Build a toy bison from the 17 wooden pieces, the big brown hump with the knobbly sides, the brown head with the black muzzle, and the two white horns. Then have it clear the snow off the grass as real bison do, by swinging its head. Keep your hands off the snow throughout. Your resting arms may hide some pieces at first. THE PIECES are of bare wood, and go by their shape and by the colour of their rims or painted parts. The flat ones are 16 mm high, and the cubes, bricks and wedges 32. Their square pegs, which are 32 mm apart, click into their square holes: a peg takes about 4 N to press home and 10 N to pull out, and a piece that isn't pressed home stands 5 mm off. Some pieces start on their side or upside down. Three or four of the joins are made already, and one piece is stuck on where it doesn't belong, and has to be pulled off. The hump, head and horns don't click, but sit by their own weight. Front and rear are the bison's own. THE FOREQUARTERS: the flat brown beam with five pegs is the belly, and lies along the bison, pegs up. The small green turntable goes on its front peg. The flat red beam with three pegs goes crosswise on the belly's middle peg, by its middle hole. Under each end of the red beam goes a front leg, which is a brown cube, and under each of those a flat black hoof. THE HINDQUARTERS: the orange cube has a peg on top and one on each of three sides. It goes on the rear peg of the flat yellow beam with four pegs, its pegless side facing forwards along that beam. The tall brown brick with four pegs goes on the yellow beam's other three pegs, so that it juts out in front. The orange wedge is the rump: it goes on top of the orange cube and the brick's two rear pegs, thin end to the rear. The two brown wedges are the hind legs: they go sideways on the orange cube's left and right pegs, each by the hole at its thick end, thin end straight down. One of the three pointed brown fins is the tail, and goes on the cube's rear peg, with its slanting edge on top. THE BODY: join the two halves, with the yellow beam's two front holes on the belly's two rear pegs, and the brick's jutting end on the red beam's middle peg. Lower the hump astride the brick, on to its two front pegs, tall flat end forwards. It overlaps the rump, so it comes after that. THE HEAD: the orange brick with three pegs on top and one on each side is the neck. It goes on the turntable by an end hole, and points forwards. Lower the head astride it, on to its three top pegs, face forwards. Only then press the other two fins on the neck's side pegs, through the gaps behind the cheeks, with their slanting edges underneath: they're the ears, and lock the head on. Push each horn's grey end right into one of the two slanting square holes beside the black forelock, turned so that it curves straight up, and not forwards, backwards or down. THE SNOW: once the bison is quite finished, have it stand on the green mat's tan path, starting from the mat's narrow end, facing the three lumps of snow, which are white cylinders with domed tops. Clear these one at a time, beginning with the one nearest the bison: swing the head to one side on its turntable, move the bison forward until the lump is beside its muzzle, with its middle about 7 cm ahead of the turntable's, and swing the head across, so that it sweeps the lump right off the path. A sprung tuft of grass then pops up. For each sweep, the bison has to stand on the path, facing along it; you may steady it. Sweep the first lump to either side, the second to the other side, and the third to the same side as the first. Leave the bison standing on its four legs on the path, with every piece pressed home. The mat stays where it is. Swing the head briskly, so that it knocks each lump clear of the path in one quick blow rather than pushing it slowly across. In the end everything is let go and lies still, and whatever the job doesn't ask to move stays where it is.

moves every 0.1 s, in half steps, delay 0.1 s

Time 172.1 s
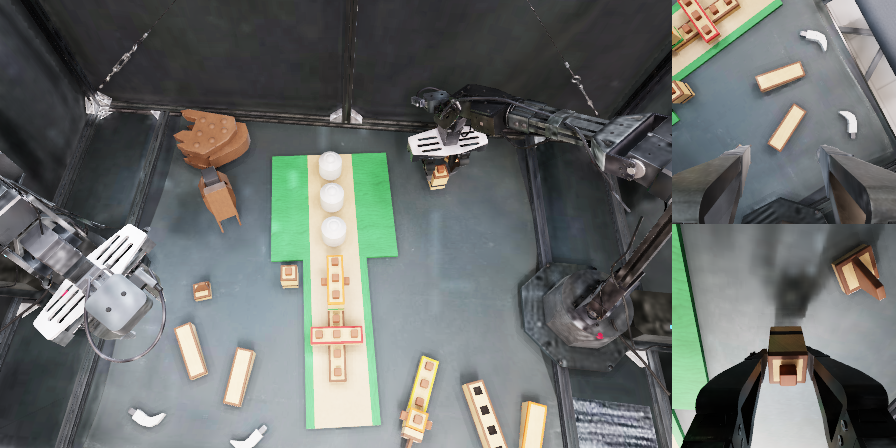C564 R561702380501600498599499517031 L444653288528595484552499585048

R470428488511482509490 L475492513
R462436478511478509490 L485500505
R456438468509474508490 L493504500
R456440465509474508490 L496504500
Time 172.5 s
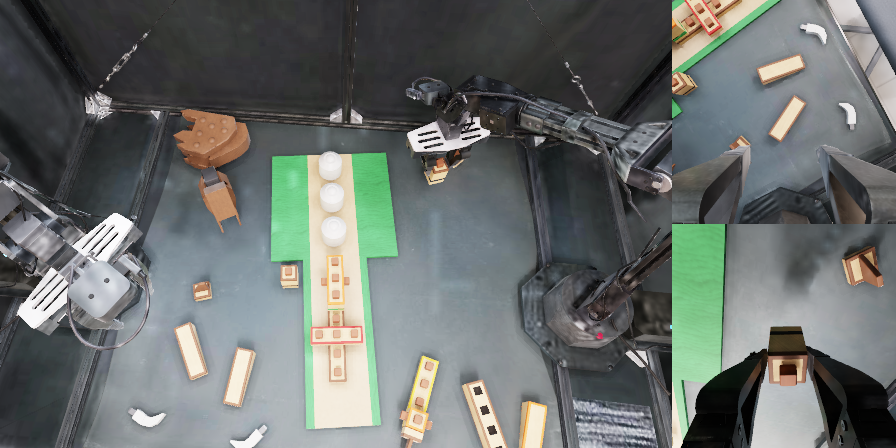C564 R557694377498600502597502526031 L441651290528595484552499585048

R451442462507472507490 L496504500
R447446457507470507490 L496504500
R440448449507468507490 L496504500
R439450443507466507490 L496504500
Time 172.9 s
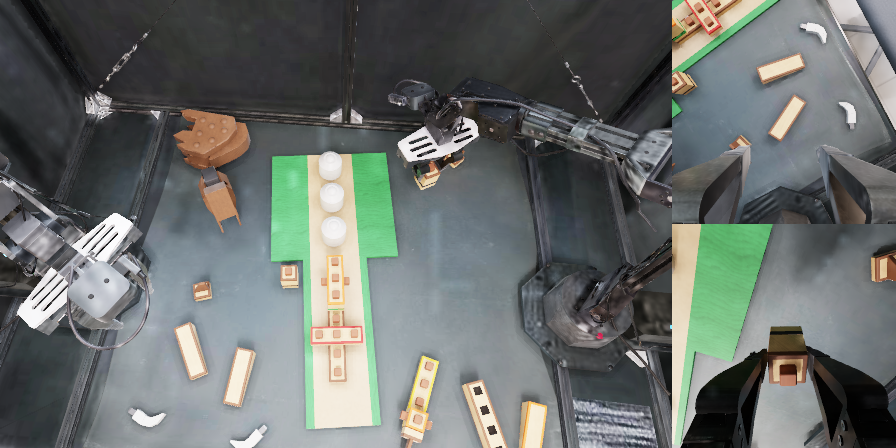C564 R551687370495600503591503541031 L441651290528595484552499585048

R437454442506466506490 L497502498
R437456442506466506490
R437460442506468506490
R437462439504468505490
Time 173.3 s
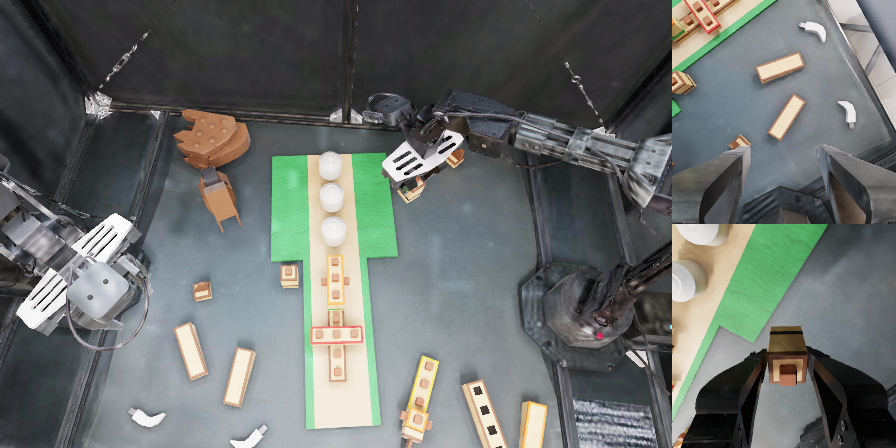C564 R541682360493600504582504557031 L441651290528595484553499585048

R437468439504468505490
R437474439502468504490
R437480439503468502490
R436482436502468501490
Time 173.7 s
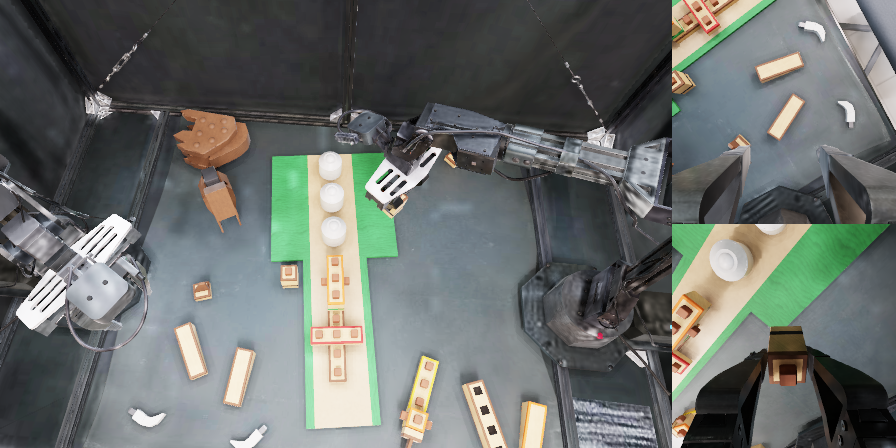C564 R530678349491599503569504573031 L440651290527595484553499585048

R435486434502470501490
R436486436502470501490
R437488435503470502490
R437490435502470504490
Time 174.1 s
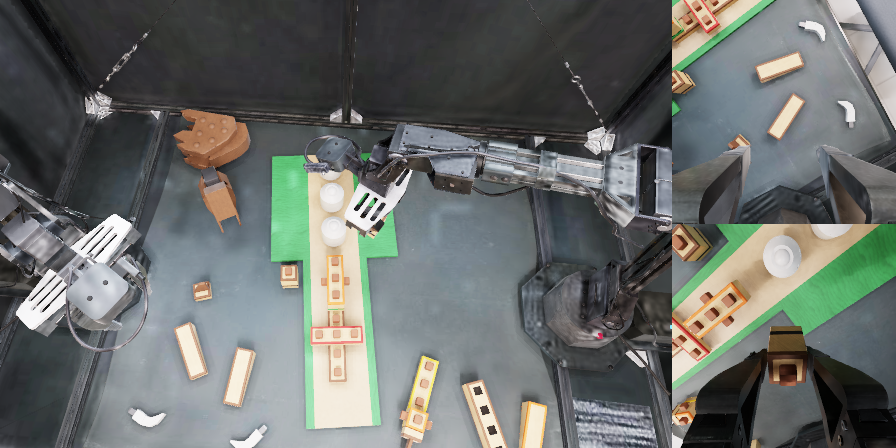C564 R520677339491600502555503583031 L440651290527595484553499585048

R437492435501472503490
R437492435502472501490
R437496435502472501490
R438496433501472503490
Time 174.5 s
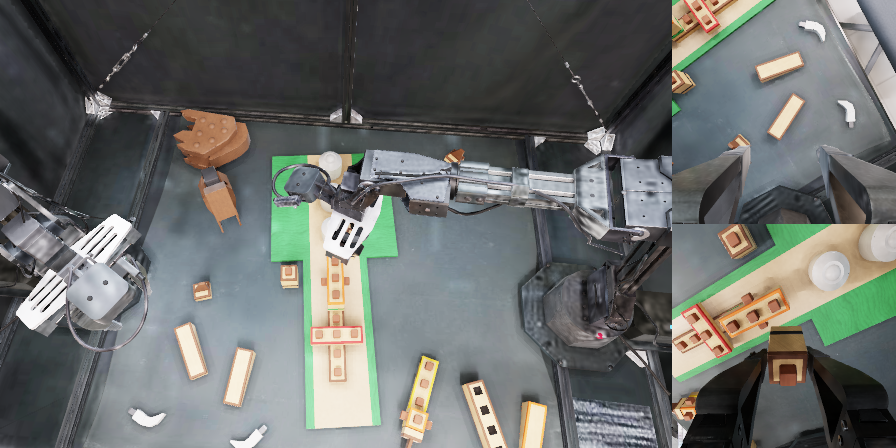C564 R510678328492600501541502591031 L440651290527595484553499585048

R439498431501474503490
R438500433501474503490
R439504431501474503490
R441506432501474503490
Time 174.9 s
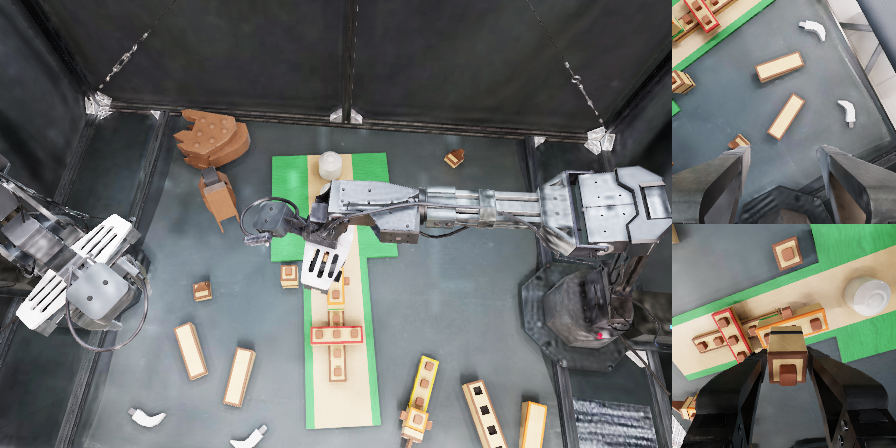C564 R501680318493600500527502596031 L440651290527595484553499585048

R443510433501476503490
R443512433501476503490
R444518435502476501490
R448524437502476501490
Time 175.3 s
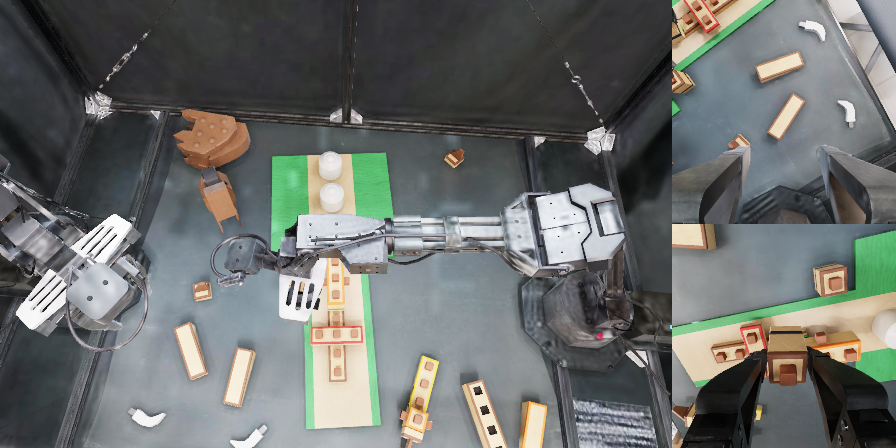C564 R492686308494600499514501599031 L440651290527595484553499585048

R454532441501476498490
R459538448500478496490
R472520466501486498490
R482518477501488498490
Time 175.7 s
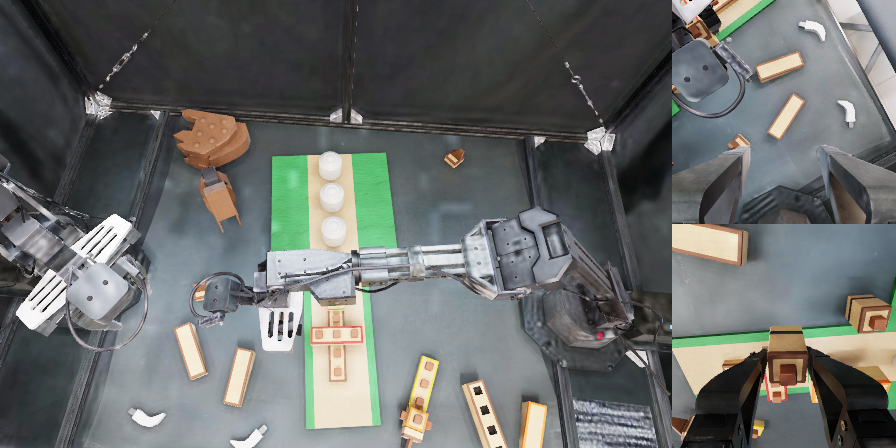C564 R485694300498600500503501600031 L440651290527595484553499585048

R485522483501490498490
R486526484499490497490
R489510484500490500490
R492502486501494503490
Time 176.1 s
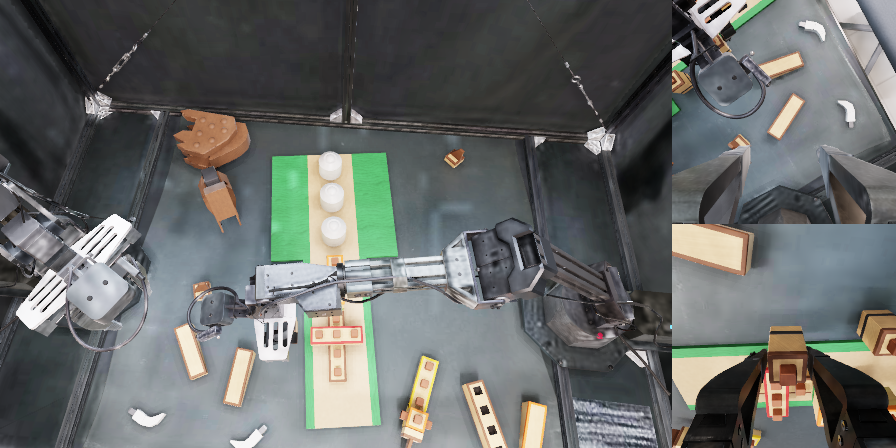C564 R483702298503600500498500600031 L440651290527595484553499585048

R492502486500496504490
R491504487500496504490
R496506488
R499506490
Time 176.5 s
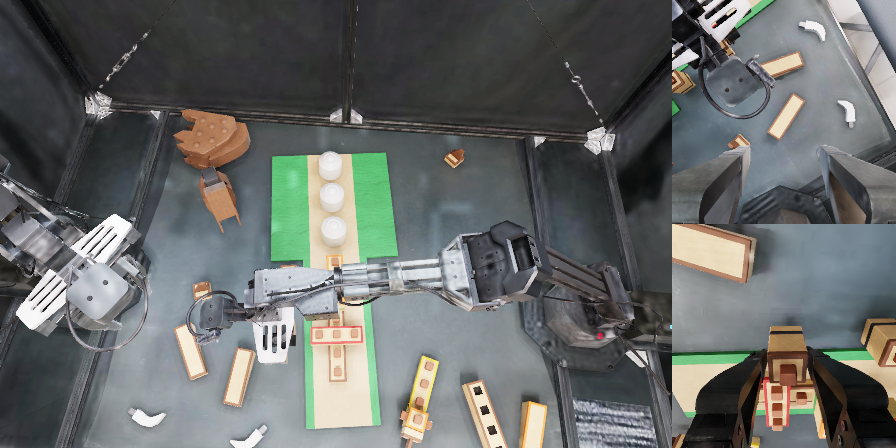C564 R482705298502600500497500600031 L440651290527595484553499585048

R499504490
R499506487
R497504489
R497498489
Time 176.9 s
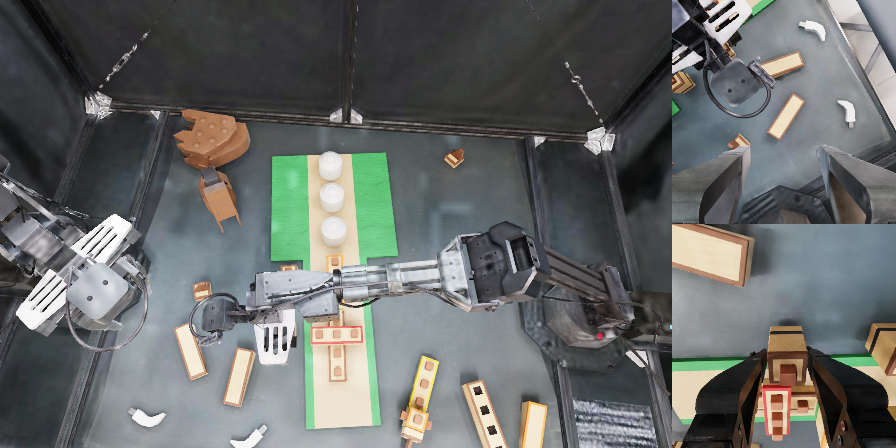C564 R482707298502600500497500600031 L440651290527595484553499585048

R497492489
R499490487
R499490490
R499490487
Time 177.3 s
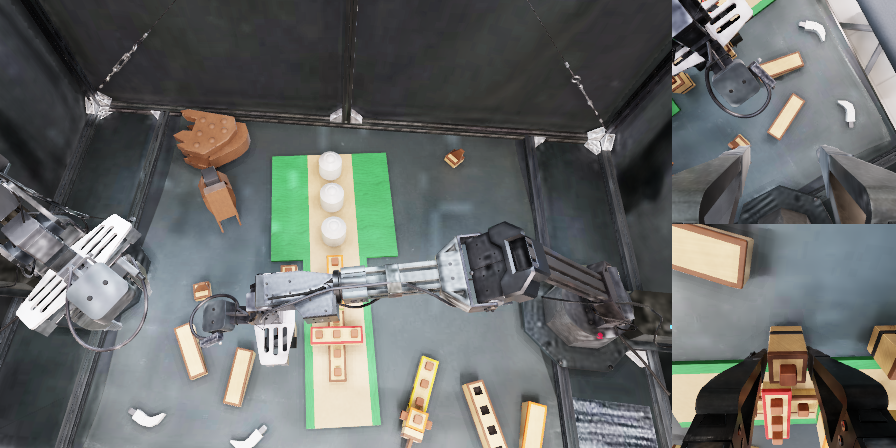C564 R482708298502600500497500600031 L440651290527595484553499585048

R499488487
R497488489
R499486487
R497484489
R497486489
R497484489
R499486487
R497486489
R498490492
R500492493
R500492493
R497488493
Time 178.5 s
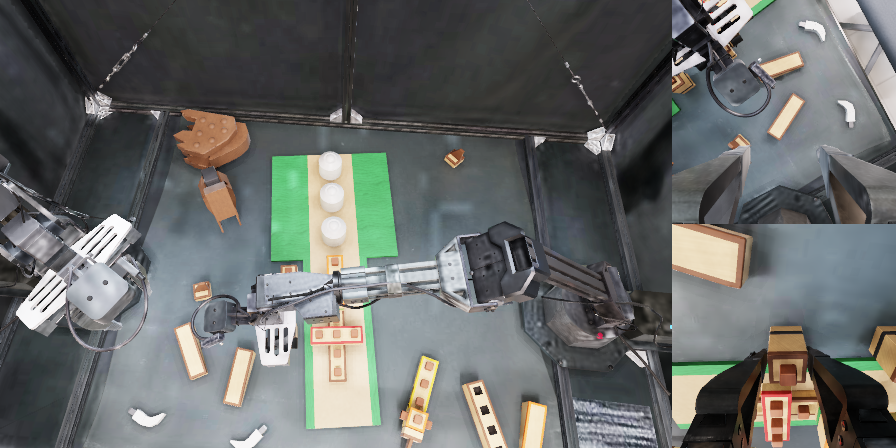C564 R483709298503600500497500600031 L440651290527595484553499585048

R497486493
R497486493
R498486492
R498486492
R497486493
R498486492
R498486492
R498486492
R498486492
R498486492
R497488493
R499488494
R497488493
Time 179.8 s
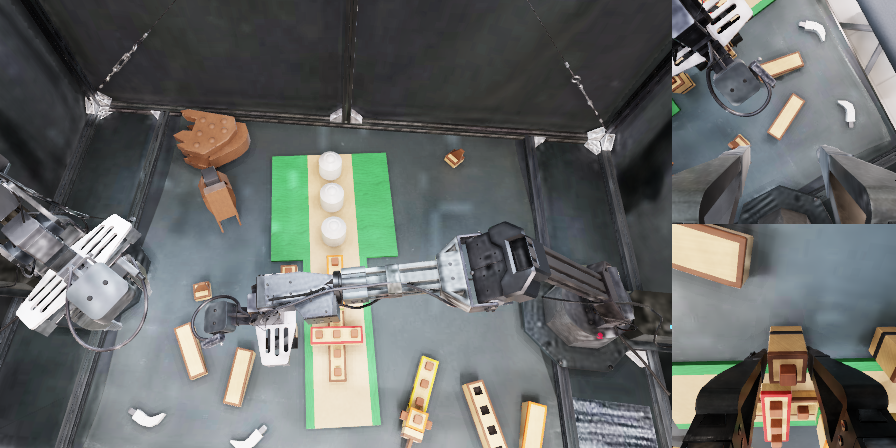C564 R483709298502600500496500600031 L440651290527595484553499585048

R495492492
R496500491
R495504490
R495504490
R496504491
R496504491
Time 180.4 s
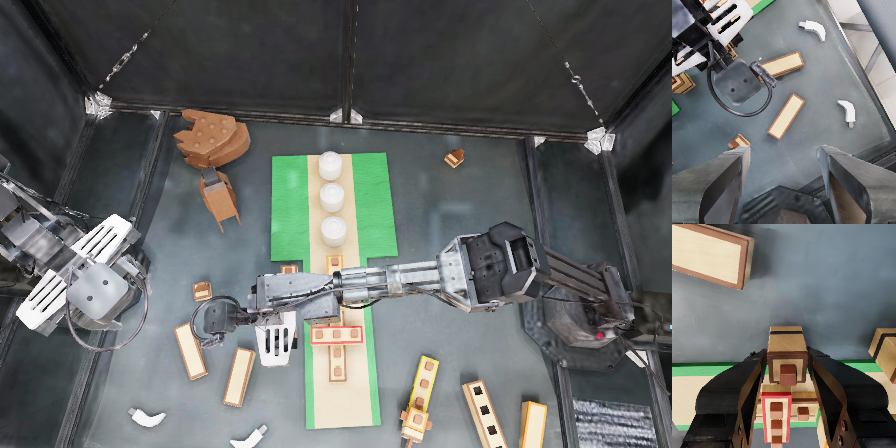C564 R482709298502600500496500600031 L440651290527595484553499585048

R499504490
R499504490
R497502489
R499502490
R499504490
R499504490
R499504490
R499504490
R499502490
R499502490
R499504490
R498504492500500500518
R498502492499500502518
R498502492500500500515
hold
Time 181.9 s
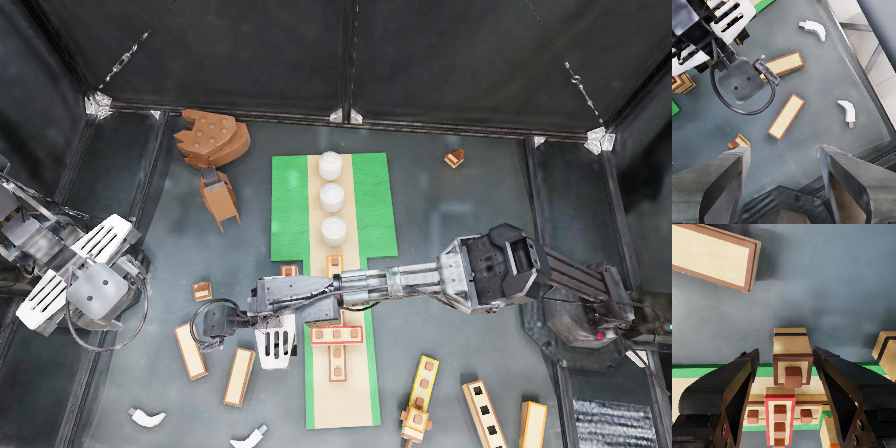C564 R482710297501600500495500600046 L440651290527595484553499585048

R502500504
R499500506
R499498506
R500468504
R500438504
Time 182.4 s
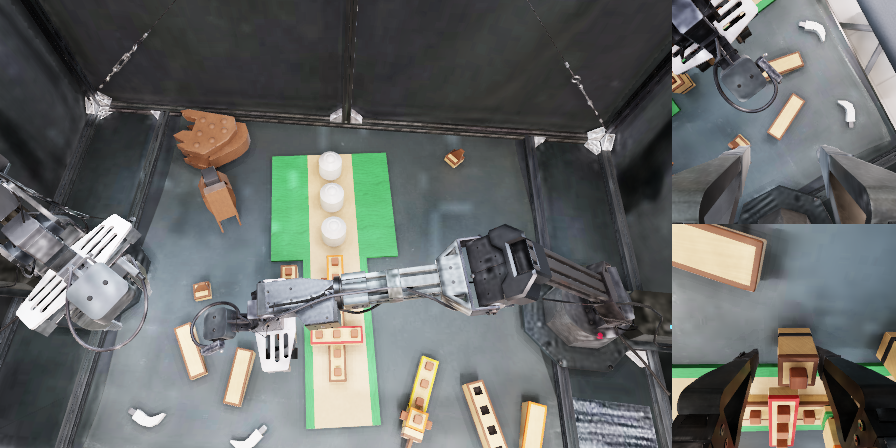C564 R482710296501600500495500600047 L440651290527595484553499585048

R497414505
R495400504
R493410500502510515500
R492424497506518528500
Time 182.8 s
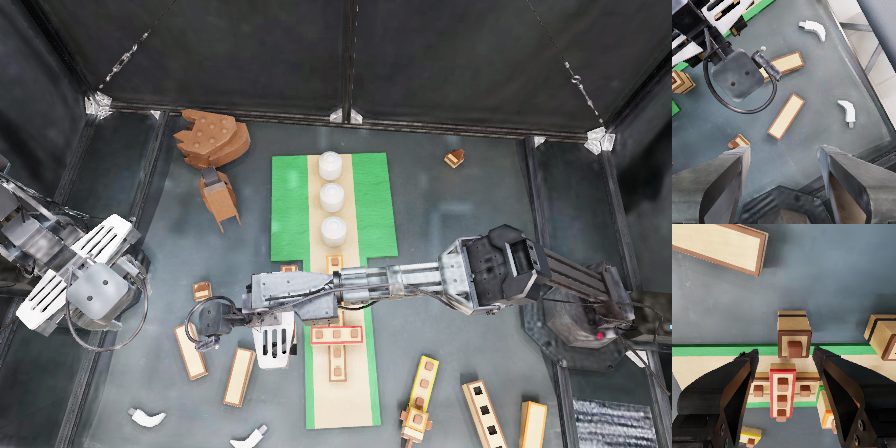C564 R483701296503600501496499600047 L440651290527595484553499585048

R493436489508522536500
R496448481510524537500
R499458471510524537500
R500462467510524537500
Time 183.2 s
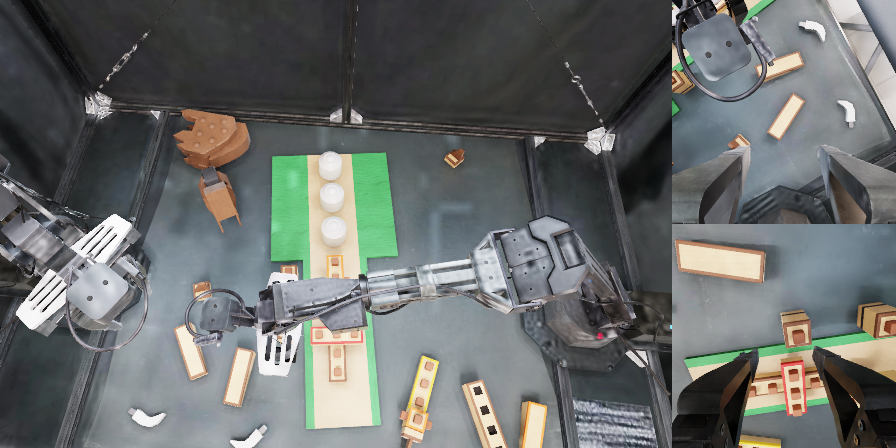C564 R483693293485599507510495599047 L440651290527595484553499585048

R499464460512524538500 L510518499502516501500
R499466457512524538500 L523538498502530501500
R499470452512522538500 L534554498503536502506
R499472452510522537500 L542560498503536502506
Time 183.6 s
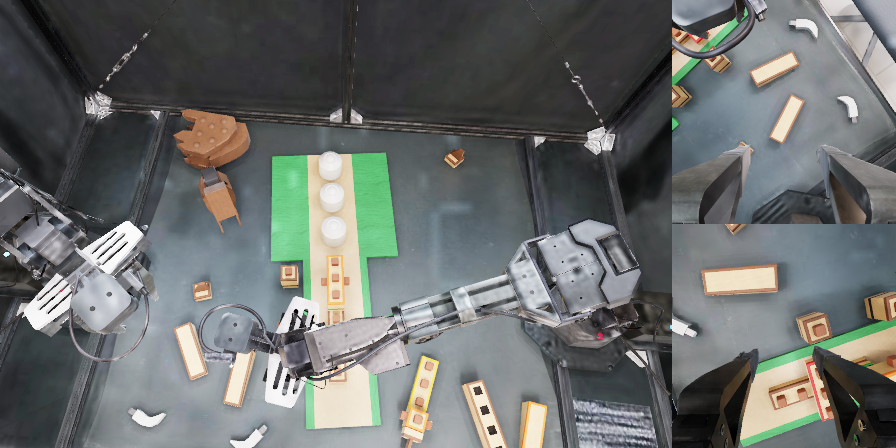C564 R484690285467593518528492596047 L442655289525595482564498577049

R500474451511522535500 L543564496503538502507
R499476452513524536500 L543566496502538504500
R499476452513524536500 L543566496502536504505
R500478451513522536500 L543566496501534503500
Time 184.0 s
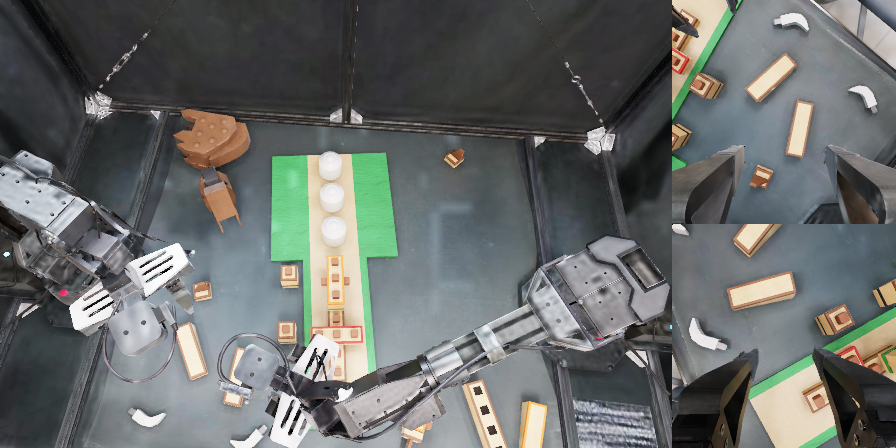C564 R485688274452583529544494590047 L450666287519596479582496557057

R500484458514524535500 L541568495501534503500
R498494461516524531500 L541566495501534503500
R498494466516526531500 L541566495502534504500
R494486468517526534500 L541566495502534504500
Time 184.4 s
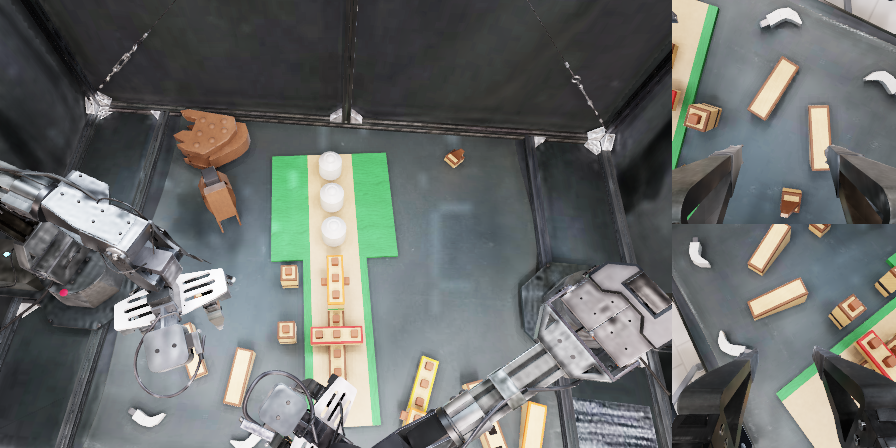C564 R486687265441569542557499582047 L456678285512597477594497535059

R493484484511518524500 L538562496501536503500
R492486497506508513500 L539556494500538500500
R490486508503506507500 L536548494500538500500
R489490514501506506500 L532546494500538500500
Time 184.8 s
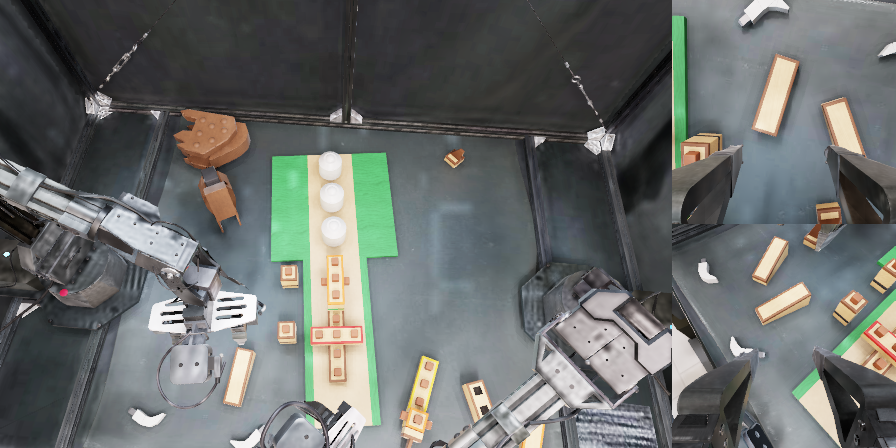C564 R487686260437560550563501578047 L461690284503597477600499509059

R490490513502504504500 L521526497500522500500
R489490514502504504500 L517522496500522500500
R488490511502504504500 L515522498500528500500
R490492513502504504500 L513516499498522499500
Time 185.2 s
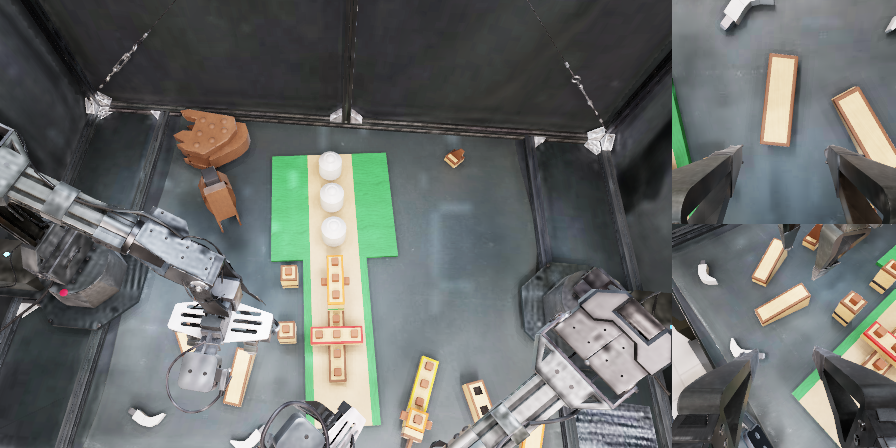C564 R487686260437560550563501578047 L464696283498598478600500493059

R490492513502504504500 L508512498498510499500
R489490514502504504500 L507512497
R490492513502504504500 L507512497
R490492513502504504500 L502512497
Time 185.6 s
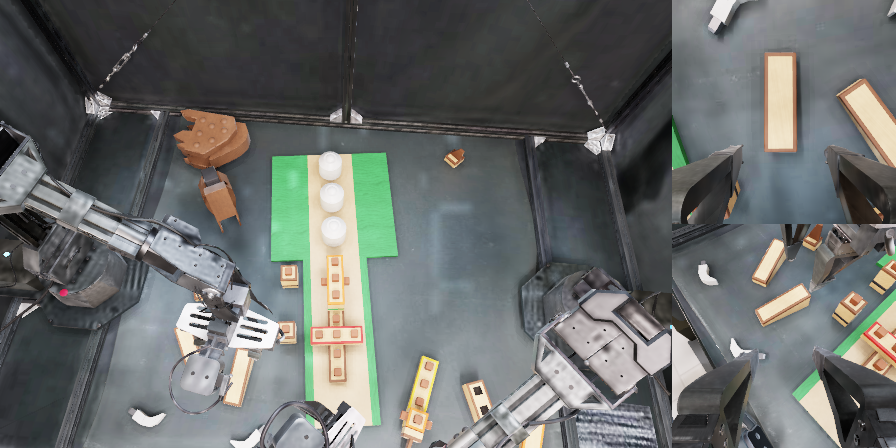C564 R487686260437560550563501578047 L465701282496598479598500482059

R490492513502504504500 L499514497
R490492513502504504500 L496516500
R490492513502504504500 L494516499
R493492512 L494512499
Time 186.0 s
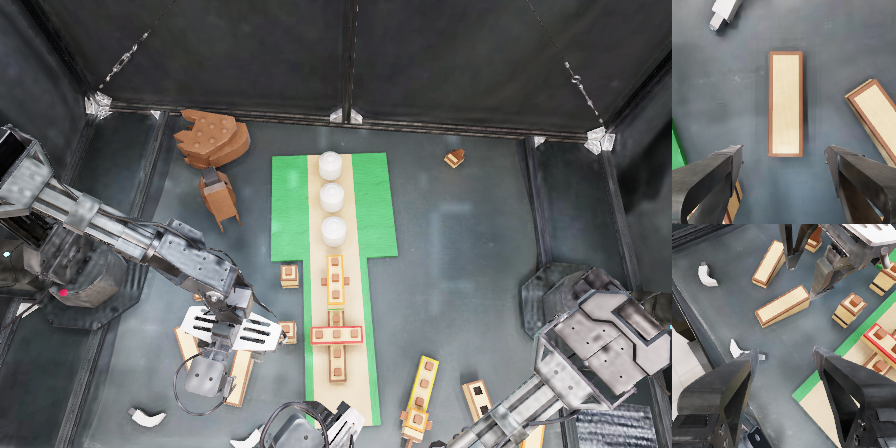C564 R487686260437559550563501578047 L466703282497598479598499482059

R493494507 L494504499
R494494510 L494500499
R494494510 L494498499
R493492507 L494498499
R492492509 L494498499
R495494508 L494498499
R495494508 L494498499
R494494510 L494498499
R495494508 L494498499
R494494510 L494498499
R493494507 L497498498
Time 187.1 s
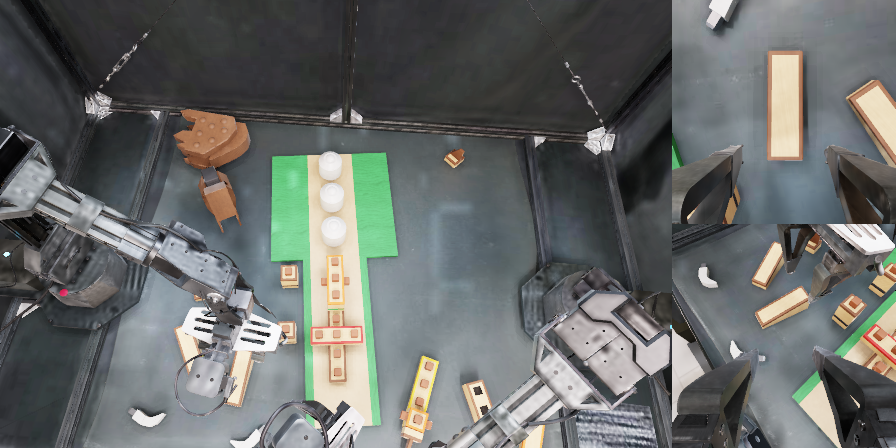C564 R486685260437559551563501577047 L466705282497598479598500483059

R494496506 L497498498
R498498503 L497498498
L497498498
L496498500
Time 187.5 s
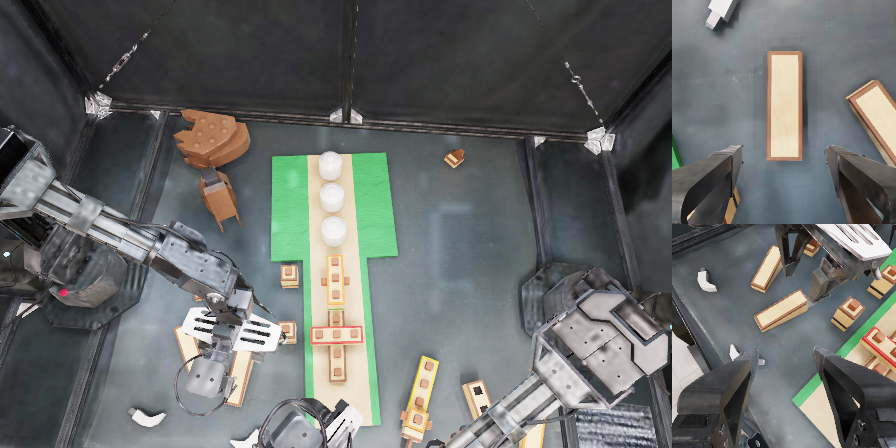C564 R486685261437558551564501577047 L465705282497598479598500483059

L494516494
L494530491
L495534490
L494522491
L493518493
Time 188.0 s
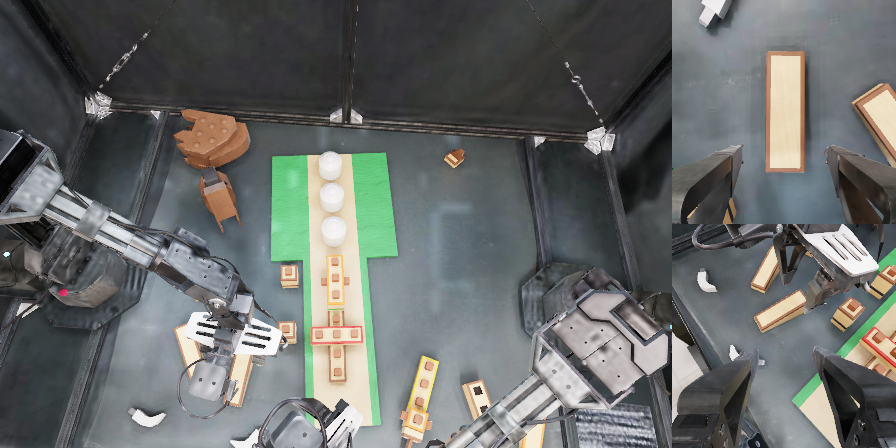C564 R486685261437558552564501577047 L465709281497598478599499483059

L494518494
L493520493
L493518493
L493516493
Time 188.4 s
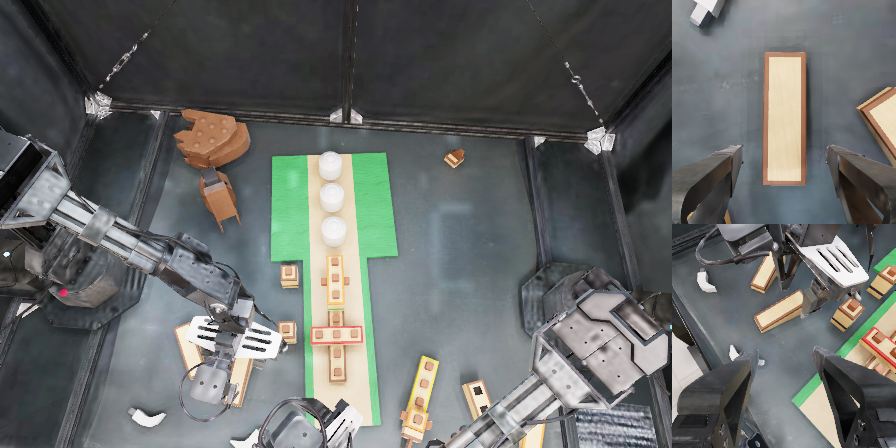C564 R486685261437558552564501577047 L465712280497598478599499483059

L494516491
L494514494
L493508496
L495502497
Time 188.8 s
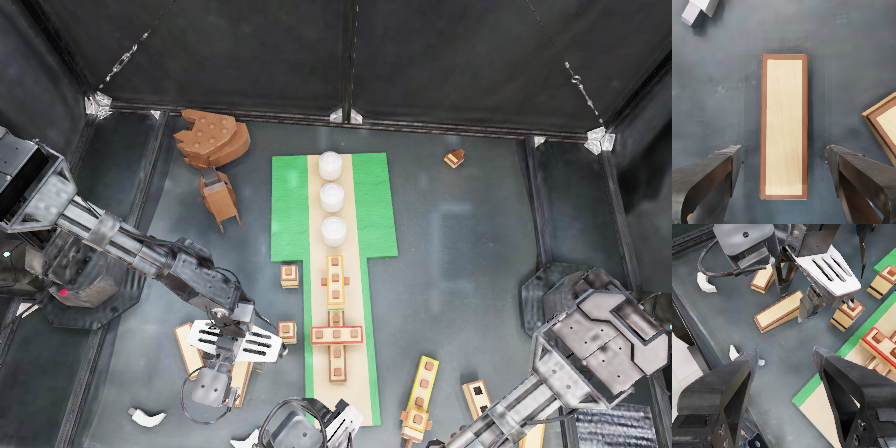C564 R486685261437558552564501577047 L465715279497598478599499483059

L495500497
L495500497
L495500497
L495500497
L495500497
L496500500
L494500499
L494500499
L494500499
L496498500
L495498497
L496498500
L496498500
L495498497
L495498497
L496498500500500500460
L497498498500500500460
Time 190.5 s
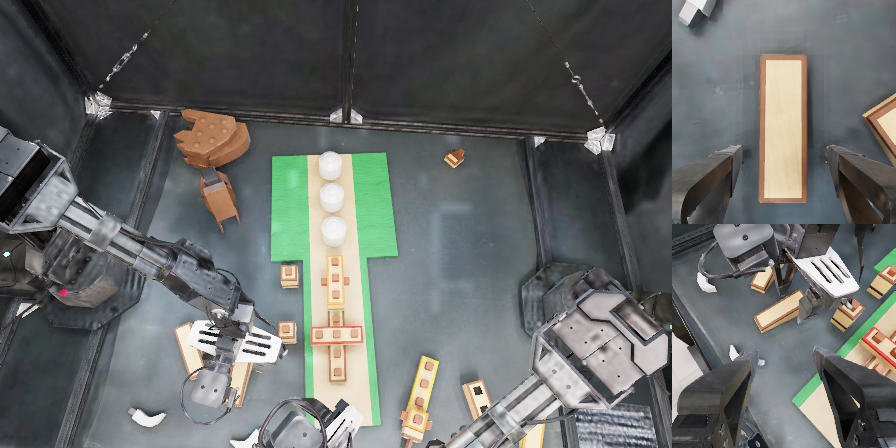C564 R486685261437558552564501577047 L465716279497598478599499483053

L497498498500500500460
L495498497500500500471
L495498497500500500471
L497498498500500500471
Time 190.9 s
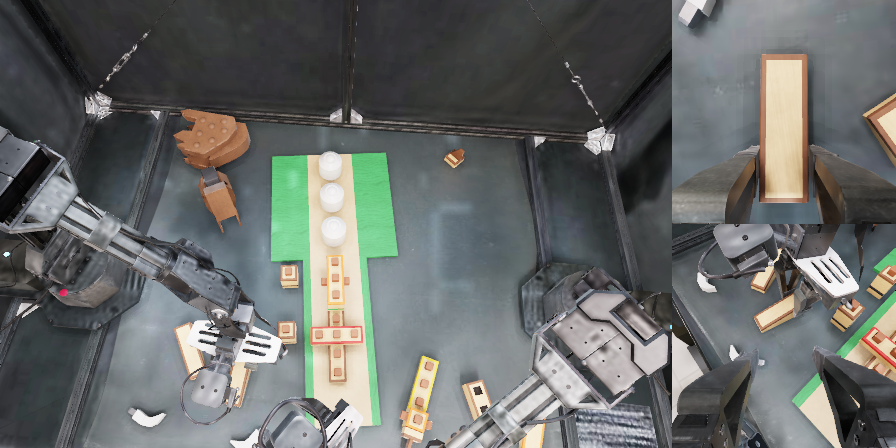C564 R486685261437558552564501577047 L465716279497598478598499483031

L494466499
L496434500
L506392506
L518366513
L527356524
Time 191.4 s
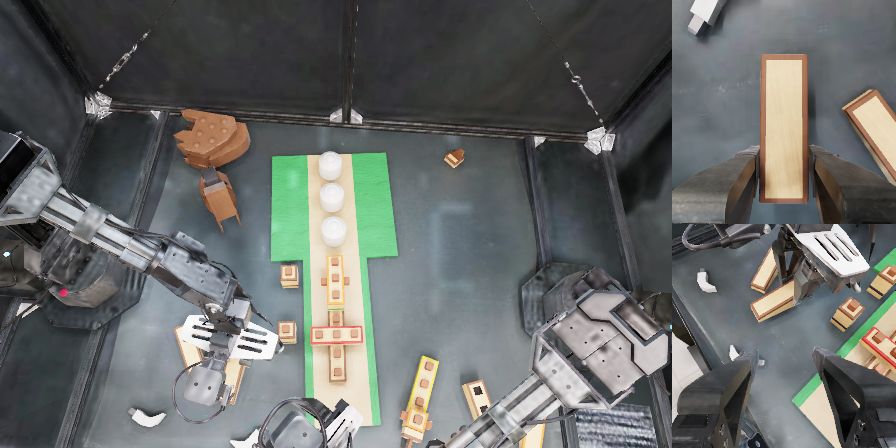C564 R486685261437558552564501577047 L463706280495598479598502482031

L535356534
L548360544498490496490
L556364547498486496490
L557384548498474496490
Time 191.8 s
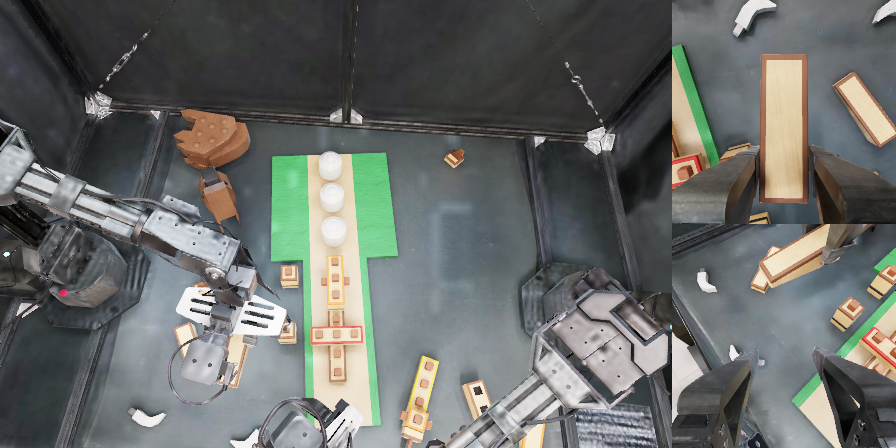C564 R486685261437558552564501577047 L469684285495598479599502483031

L559402546498462496490
L560422544498456496490
L561432543499454497490
L565442543499456497490
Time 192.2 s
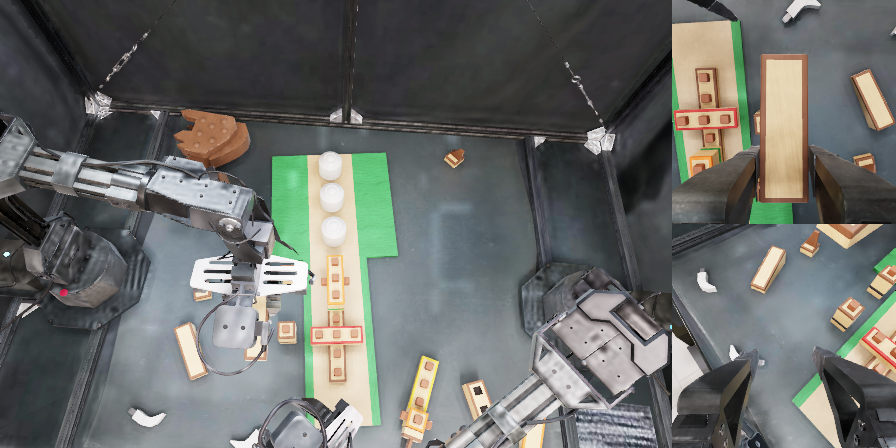C564 R486685261437558552564501577047 L480669293500598478600501505031

L567446544499456497490
L567456547499456497490
L570460546500454496490
L572468547500454496490
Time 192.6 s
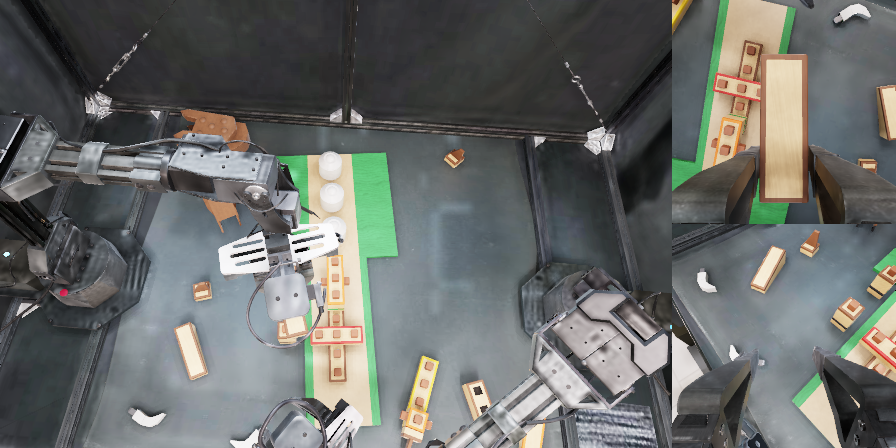C564 R486685261437558552564501577047 L491662300506598480595501532031

L573474546499454494490
L574480548499454494490
L575486549500454496490
L575492547500454496490
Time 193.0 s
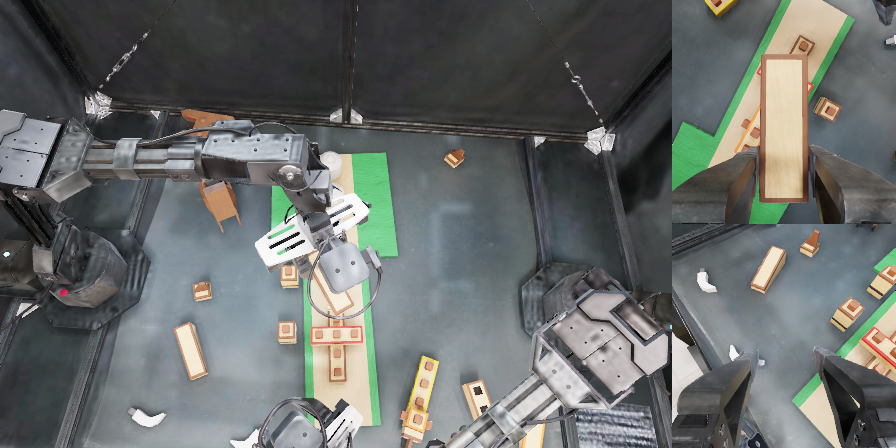C564 R486685261437558552564502577047 L504661308511598483582501557031

L573500546499456494490
L571506542499456494490
L571512544499454494490
L569518541501456494490
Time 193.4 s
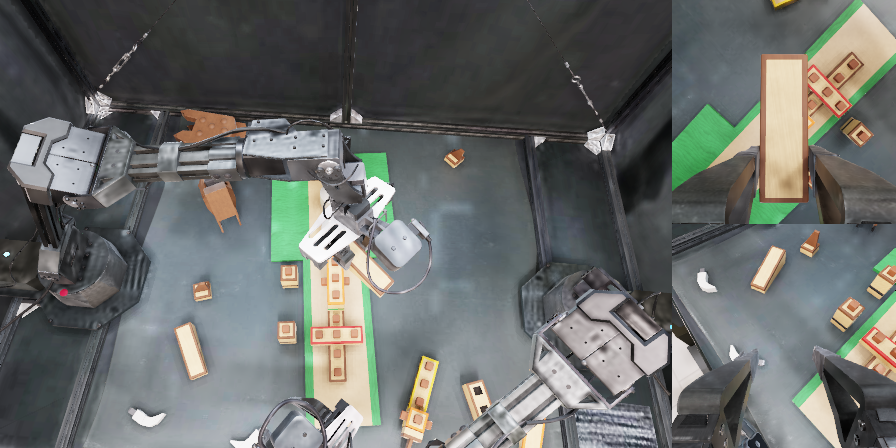C564 R486685261437558552564502577047 L516665315515598487564501577031

L566520541501456494490
L562524536500458493490
L560530535500458493490
L557534533503470492490
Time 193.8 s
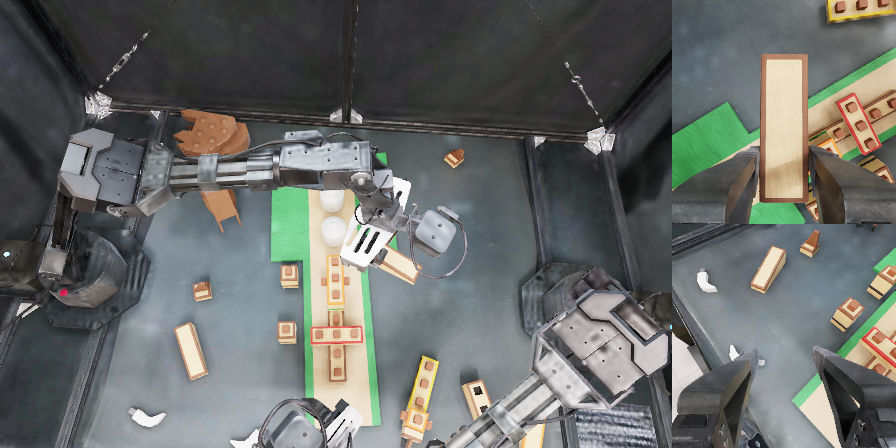C564 R486685261437558552564502577047 L527673320517598491542501591031

L552538530503480492490
L548538525501488491490
L543540525500492493490
L540544523500494493490
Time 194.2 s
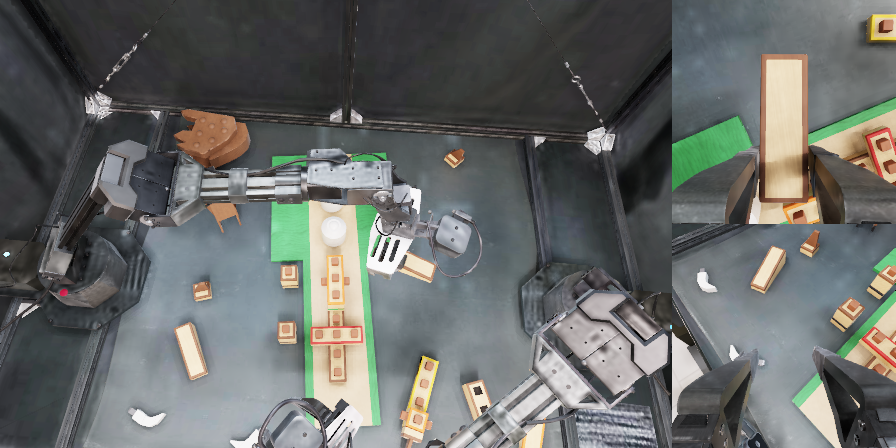C564 R486685261437558552564502577047 L535686323518598494532500595031

L538544522500496493490
L534544517501496491490
L531544515501498491490
L522518514500498493490
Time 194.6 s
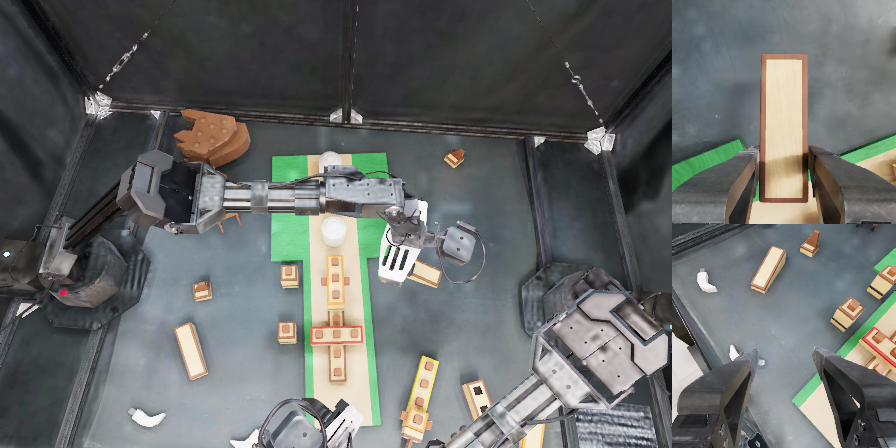C564 R486685261437558552564502577047 L540698325519598494530500595031

L514522511
L514522511
L516518512500498493490
L510508511
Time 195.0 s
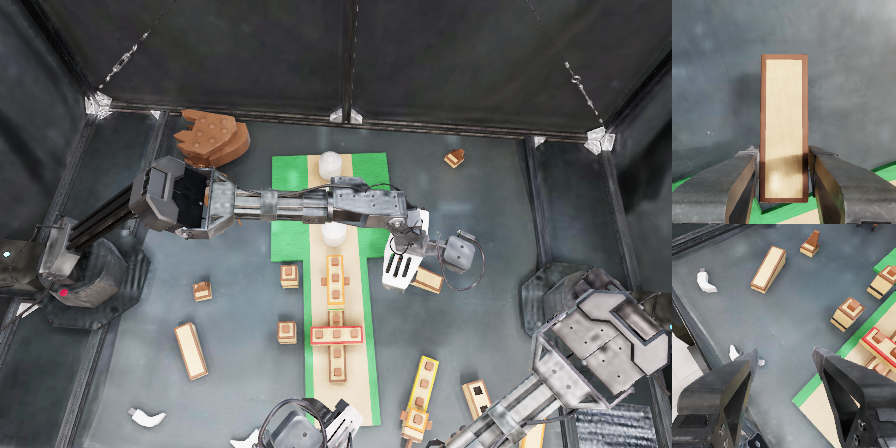C564 R486685261437558552564502577047 L542707325519598494530500595031

L507502511
L505500510
L505500510
L505498510
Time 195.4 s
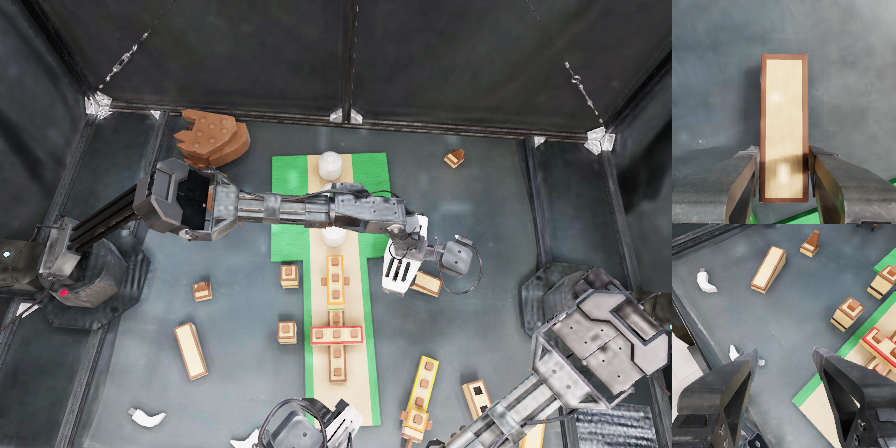C564 R486685261437558552564502577047 L543711325519598494530500595031

L505494510
L505494510
L505494510
L507492511
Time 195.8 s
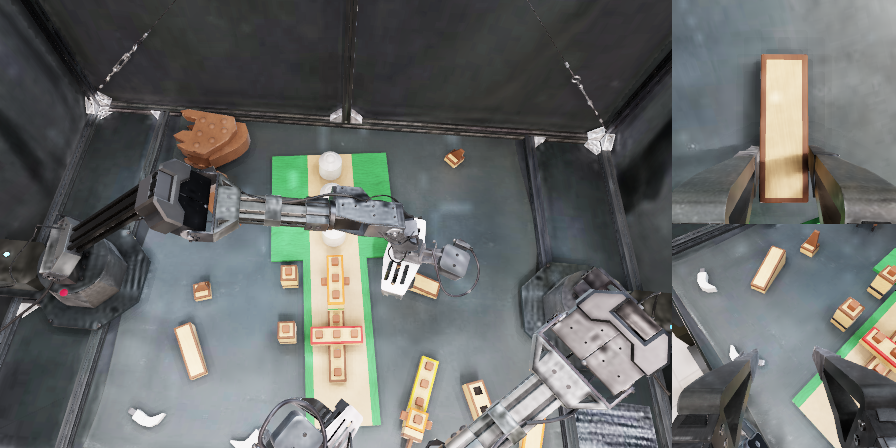C564 R486685261437558552564502577047 L542715325519598494530500595031

L505486510
L505482510
L504482512
L504482512
